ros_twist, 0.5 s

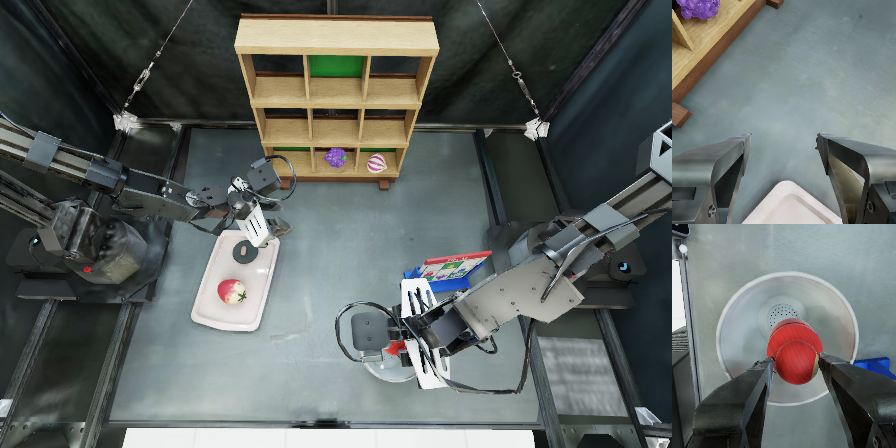R -178 -128 135, 0 21 -98, 99 10 2, 33. L 79 99 85, 29 -63 -72, -87 -48 7, 53. Camera -259 -7 723, 46 -1 -89, 1 -100 2

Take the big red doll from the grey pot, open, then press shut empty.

right_twist: {linear: {x: 0.015, y: 0.020, z: 0.087}, angular: {x: 0.02, y: 0.00, z: 0.00}}
right_gripper: {position: 0.000}
left_twist: {linear: {x: -0.104, y: -0.057, z: -0.013}, angular: {x: -0.10, y: -0.15, z: 0.22}}
left_gripper: {position: 0.061}
